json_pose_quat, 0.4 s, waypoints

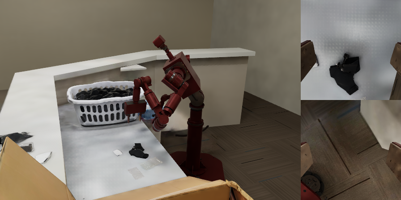R 416 -417 -266, 31 -1 -95, 0 -100 1, 74. L 428 536 186, 13 -16 -98, -84 -55 -2, 74. Base. Camera 60 2149 933, 15 -93 -34, -99 -16 0
{"right": {"position": [0.416, -0.417, -0.266], "rotation": [0.006, 0.988, -0.001, 0.156], "gripper": 0.074}, "left": {"position": [0.428, 0.536, 0.186], "rotation": [0.038, 0.875, -0.474, 0.095], "gripper": 0.074}, "base": [0.000, 0.000, 0.000]}

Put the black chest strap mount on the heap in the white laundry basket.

{"left": {"position": [0.392, 0.600, 0.128], "rotation": [0.039, 0.858, -0.507, 0.077], "gripper": 0.073}, "base": [0.000, 0.000, 0.002]}
